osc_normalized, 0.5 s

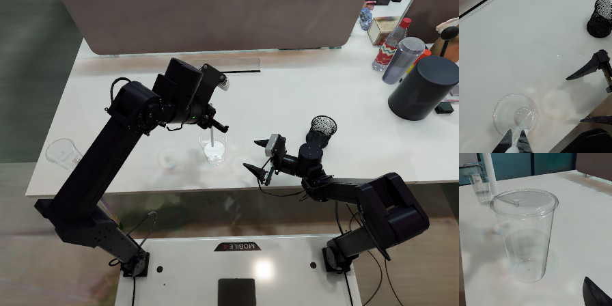R 304 -63 136, 43 89 -14, 90 -43 -3, 87. L 313 51 347, 55 -38 -74, -64 -76 -8, 7. Camera -101 2 866, 49 1 -87, -2 -100 -2

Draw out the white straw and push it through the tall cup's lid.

[-0.001, 0.004, 0.001, -0.002, 0.000, 0.001, -0.99, -0.005, 0.015, 0.004, -0.052, -0.057, 0.004, 1.00]
